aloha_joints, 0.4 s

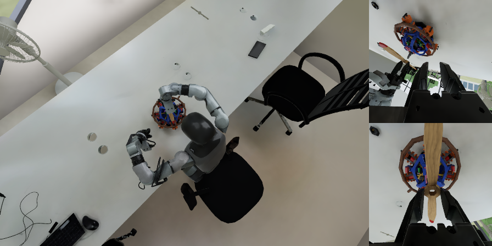R joints -113 -32 81 39 11 -27 91, 327 -27 194, 0 1 -100, 41 91 1, 30. L joints -96 96 -70 -4 74 -63 19, 286 167 201, 37 -54 -76, 51 80 -32, 22. Camera -76 196 1235, 23 -20 -95, -68 -74 -1
[-1.668, 1.670, -1.226, -0.075, 1.299, -1.092, 0.334, 0.27, -1.978, -0.557, 1.406, 0.681, 0.193, -0.468, 1.592, 0.36]

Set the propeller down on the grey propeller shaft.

[-1.668, 1.670, -1.226, -0.075, 1.299, -1.092, 0.334, 0.27, -1.974, -0.562, 1.451, 0.675, 0.208, -0.461, 1.553, 0.00]
